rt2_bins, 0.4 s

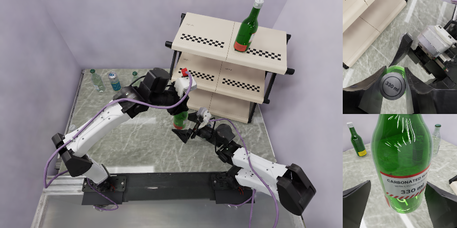R 216 -48 221, 52 85 9, 85 -52 -5, 85. L 231 -61 340, 29 -83 -48, -95 -33 0, 30. Camera -173 13 949, 51 -3 -86, -2 -100 2

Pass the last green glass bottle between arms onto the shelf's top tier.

0 134 137 131 127 129 128 121 128 128 131 128 129 128 255
